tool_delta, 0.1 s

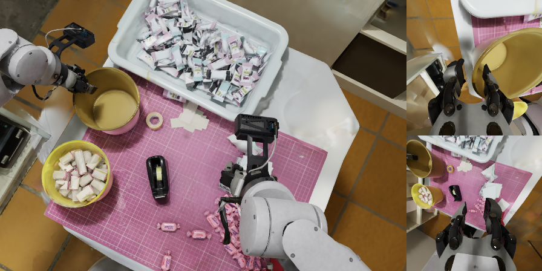R 73 745 105, -13 88 46, 98 19 -7, 40. L -295 924 338, 26 96 12, 83 -16 -53, 39. Camera 1014, 0 98 22, 100 0 0

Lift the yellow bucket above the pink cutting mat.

R500500500500500500501 L499499494500500500501
